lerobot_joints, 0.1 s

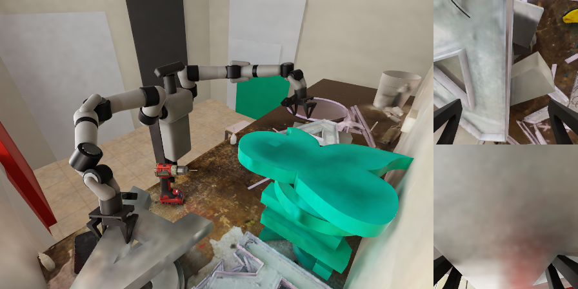R joints -57 95 -46 -74 -33 -48 -51, 352 -627 234, 23 -31 -92, 88 47 6, 74. L joints -87 31 -49 -38 -13 -32 -84, 602 281 329, 26 -2 -97, -85 47 -24, 86. Camera 793 -752 804, -47 68 -56, 83 56 0
{"right_j1.pos": -56.9, "right_j2.pos": 94.6, "right_j3.pos": -45.8, "right_j4.pos": -73.8, "right_j5.pos": -33.2, "right_j6.pos": -48.2, "right_j7.pos": -51.1, "right_grip.pos": 82, "left_j1.pos": -87.1, "left_j2.pos": 31.0, "left_j3.pos": -48.7, "left_j4.pos": -38.3, "left_j5.pos": -13.3, "left_j6.pos": -31.6, "left_j7.pos": -84.3, "left_grip.pos": 95}

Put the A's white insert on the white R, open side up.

{"right_j1.pos": -54.1, "right_j2.pos": 92.0, "right_j3.pos": -44.2, "right_j4.pos": -68.7, "right_j5.pos": -34.1, "right_j6.pos": -46.9, "right_j7.pos": -50.9, "right_grip.pos": 37, "left_j1.pos": -87.4, "left_j2.pos": 30.0, "left_j3.pos": -48.0, "left_j4.pos": -36.6, "left_j5.pos": -13.8, "left_j6.pos": -32.9, "left_j7.pos": -84.5, "left_grip.pos": 96}
